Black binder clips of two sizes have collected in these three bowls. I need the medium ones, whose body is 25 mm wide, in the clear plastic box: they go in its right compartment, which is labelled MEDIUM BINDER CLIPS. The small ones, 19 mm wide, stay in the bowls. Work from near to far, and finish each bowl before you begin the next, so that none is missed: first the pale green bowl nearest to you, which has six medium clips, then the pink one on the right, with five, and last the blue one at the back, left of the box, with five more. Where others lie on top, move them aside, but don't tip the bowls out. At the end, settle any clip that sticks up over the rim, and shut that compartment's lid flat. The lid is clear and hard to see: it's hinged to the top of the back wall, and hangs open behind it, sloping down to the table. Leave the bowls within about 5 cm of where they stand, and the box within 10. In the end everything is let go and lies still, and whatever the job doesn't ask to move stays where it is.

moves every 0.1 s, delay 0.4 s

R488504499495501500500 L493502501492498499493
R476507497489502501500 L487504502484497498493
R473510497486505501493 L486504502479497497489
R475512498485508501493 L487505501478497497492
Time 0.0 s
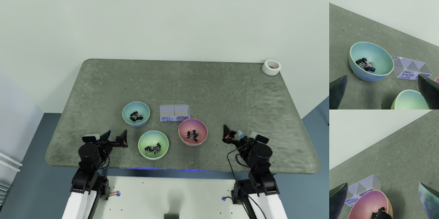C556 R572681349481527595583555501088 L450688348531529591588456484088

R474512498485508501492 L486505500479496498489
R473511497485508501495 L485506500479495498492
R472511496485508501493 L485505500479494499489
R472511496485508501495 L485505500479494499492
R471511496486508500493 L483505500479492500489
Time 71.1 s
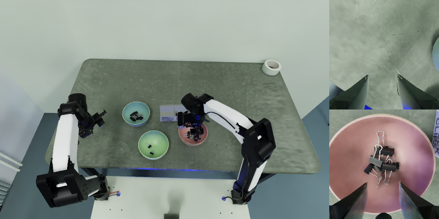C556 R541713363512599508501492600035 L423694352501597524575484564035

R506523505
R503518504
R502514503
R501507501
R501502500
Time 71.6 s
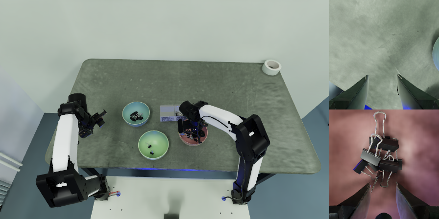C556 R546724364522597511496490599029 L423694352501597524575484564035

R501500500499499500471
R501500500499499500471
R501500500499499500485
R501500499499499499486
R501500499499499499486
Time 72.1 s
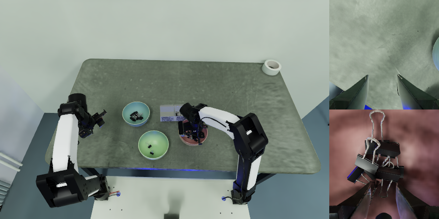C556 R546727365521597512495489599016 L423694352501597524575484564035

R501500499499500500486
R499493498
R497485498
R497473497499500502490
R498467496498500504490
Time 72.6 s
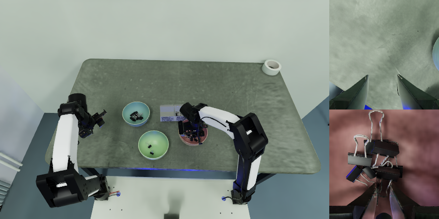C556 R546727365521597512495489599015 L423694352501597524575484564035

R500461495496500506490
R503459494494500507490
R502474494495500505490
R501492495497500502490
R500501496
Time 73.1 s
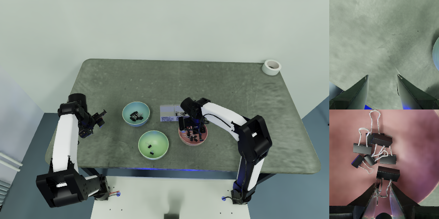C556 R546715365517598511495490599015 L423694352501597524575484564035

R500501498
hold
hold
hold
hold
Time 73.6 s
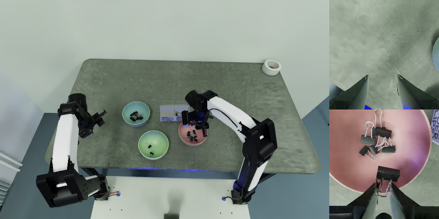C556 R546708364513599507496493600015 L423694352501597524575484564035

R492499510
R484498522
R479499528
R480500526
R480501525500500499490
R480501525
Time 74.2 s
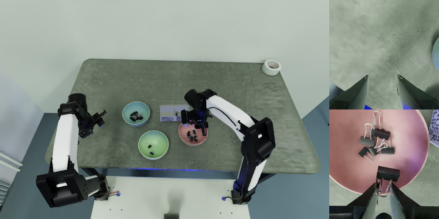C556 R544708368513599507496493600015 L423694352501597524575484564035

R481501525
R482502526501500499490
R482503526
R482504526502500499490
R483509523503500500490
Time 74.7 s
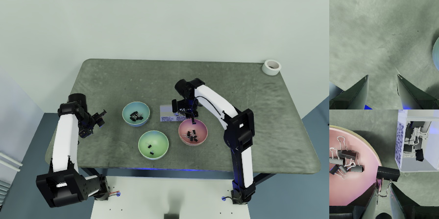C556 R533707383512599508495493600015 L423694352501597524575484564035

R484513522504500501490
R489523515501500499490
R495530507497501497490
R499533501497501497490
R502532498498501498490
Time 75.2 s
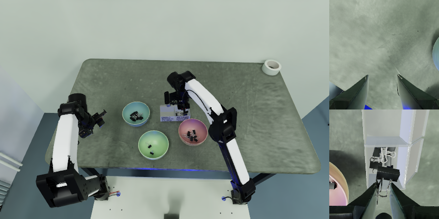C556 R525710395510599512495488599015 L423694352501597524575484564035

R500525502
R498517505
R498508504502501501514
R498505504502501500506
R498505503
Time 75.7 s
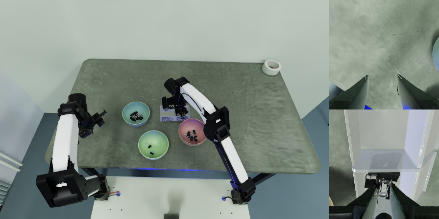C556 R525725395514599507495494600015 L423694352501597524575484564035

R499504501
R500503501
R499503501
R499502501
R499486501
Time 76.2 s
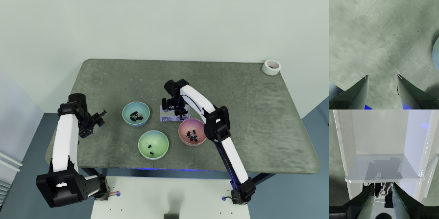C556 R524726396513599508495492600021 L423694352501597524575484564035

R500471500
R504458494500497503500
R507455488500493505500
R510467481496492504500
R513480475493492502500
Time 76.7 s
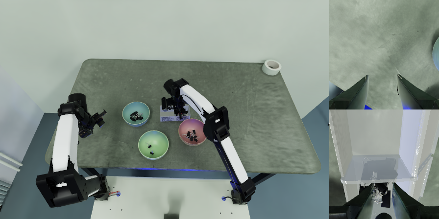C556 R523721398513599511496490599021 L423694352501597524575484564035

R516496469492493501500
R517499468494493502500
R515498473498493504504
R514499474499494504500
R512499475499494504500
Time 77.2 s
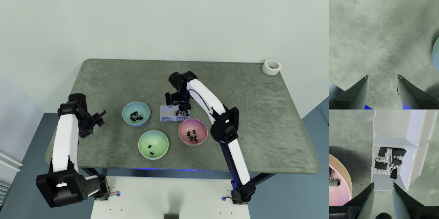C556 R529709387509600504487497599021 L423694352501597524575484564035

R510499479499495504500
R508499483499496504500
R504499491499497503500
R503498492499497502500
R504499491499497502500
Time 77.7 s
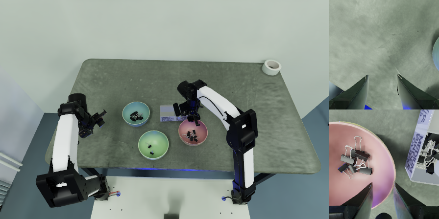C556 R536709374505600501478500598024 L423694352501597524575484564035

R505498491500498502500
R503498493500498502500
R503498493500498502500
R503499493499498502500
R503498493499498502500
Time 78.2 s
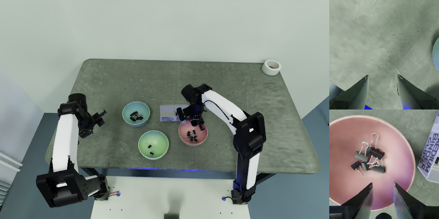C556 R538709369503600500475501597024 L423694352501597524575484564035

R502498494
R501498496
R500498499
hold
hold
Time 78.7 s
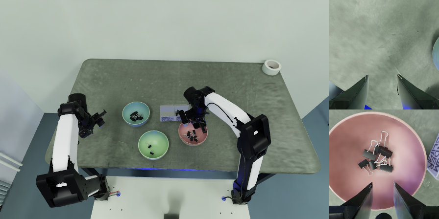C556 R540709366502600499474501596024 L423694352501597524575484564035

hold
hold
hold
hold
hold
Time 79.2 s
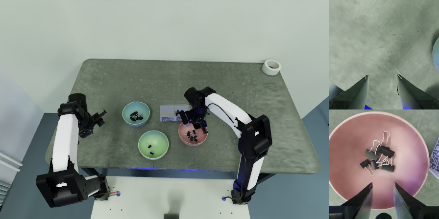C556 R540709366501600499473501596024 L423694352501597524575484564035

R498506495500507500505
R497512491500514500505
R495515489500519500506
R494514490501520501500
R495514491501521501505
R495515492501521500500
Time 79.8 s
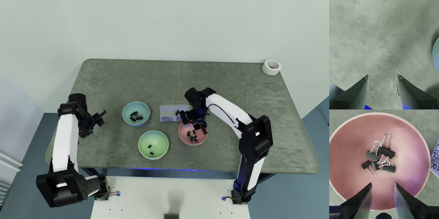C556 R540711364501600499480501598028 L423694352501597524575484564035

R495519494501516500500
R496522496501511500500
R498525499501506500500
R498526501501503500500
R498521502
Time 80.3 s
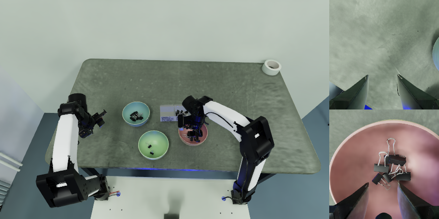C556 R538718359500600499508501600034 L423694352501597524575484564035

R498515502
R499507502
R499502501
R500500501501501500466
R500500501501501500466
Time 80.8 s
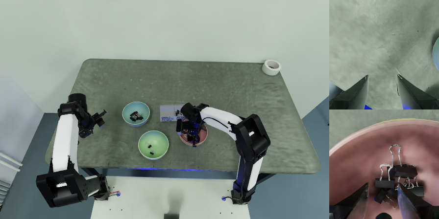C556 R537728358500600499513501599034 L423694352501597524575484564035

R500500501500501500477
R500500501500501500477
R500500500500501500477
R501491500
R501482500
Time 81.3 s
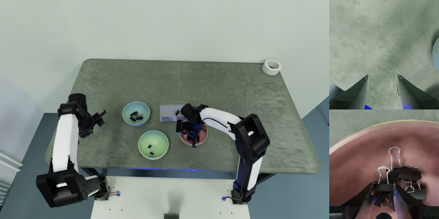C556 R537729358500600499513501599024 L423694352501597524575484564035

R507469504
R512462506
R518458507
R521457508
R515474503
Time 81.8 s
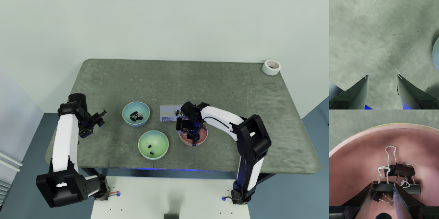C556 R537723359499600500514500599024 L423694352501597524575484564035

R507491498
R501501496
hold
hold
hold
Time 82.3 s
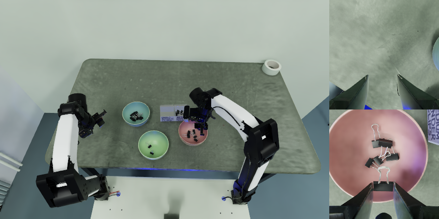C556 R544707363499600500515500599024 L423694352501597524575484564035

hold
R494499513501498498490
R489498526502497497490
R487499533503496497490
R488499532503495496490
R488499532502495495490
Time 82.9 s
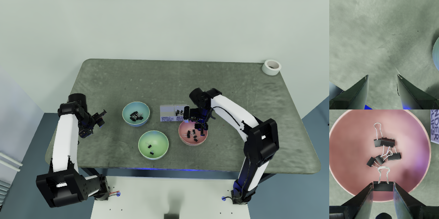C556 R543707364500600499513501599024 L423694352501597524575484564035

R488500532502495495490
R489501531502494494490
R489502531503494493490
R489504530504494494490
R489506530504494495490
